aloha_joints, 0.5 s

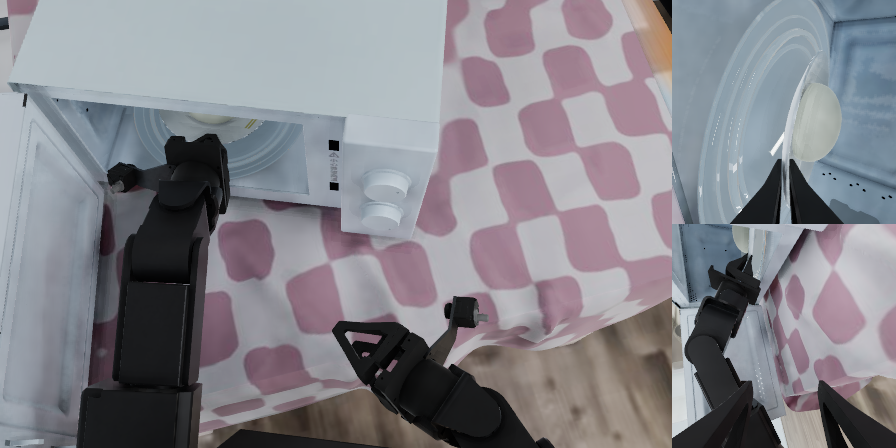R joints 9 13 38 -125 -83 -42 25, 257 41 114, 47 78 -41, -17 -38 -91, 49. L joints 9 -4 4 97 94 45 1, 507 259 72, 88 8 -48, 47 3 88, 5. Camera 110 41 795, 38 5 -92, 12 -99 0
[0.165, -0.072, 0.067, 1.685, 1.638, 0.780, 0.022, 0.05, 0.149, 0.235, 0.657, -2.179, -1.444, -0.726, 0.430, 0.49]

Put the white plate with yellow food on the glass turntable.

[0.165, -0.067, 0.066, 1.679, 1.635, 0.773, 0.022, 0.21, 0.149, 0.234, 0.657, -2.179, -1.444, -0.726, 0.430, 0.50]
